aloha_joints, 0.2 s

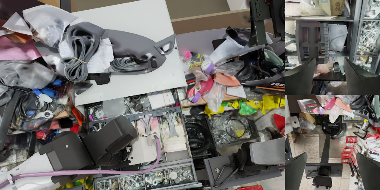R joints -12 86 110 -88 -5 -10, 272 -362 1445, 44 -1 -90, -1 -100 1, 87. L joints -69 74 57 -50 5 23, 95 65 1262, 5 -39 -92, -100 3 -7, 50. Camera 1 -9 1916, 37 -4 -93, -19 -98 -4
[-1.198, 1.298, 0.991, -0.873, 0.092, 0.399, 0.57, -0.210, 1.504, 1.916, -1.535, -0.079, -0.182, 1.00]

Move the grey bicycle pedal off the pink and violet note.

[-1.149, 1.345, 1.068, -0.903, 0.166, 0.462, 0.58, -0.210, 1.504, 1.916, -1.535, -0.079, -0.182, 1.00]
